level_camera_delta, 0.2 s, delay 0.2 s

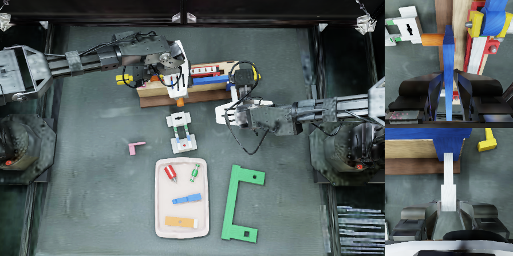R 142 934 289, -4 93 37, 100 1 10, 21. L 2 882 359, 24 97 3, -11 0 99, 12. Camera 993, 1 97 25, 100 -1 0

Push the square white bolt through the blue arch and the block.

R500500508499500500479 L500500500500500500488
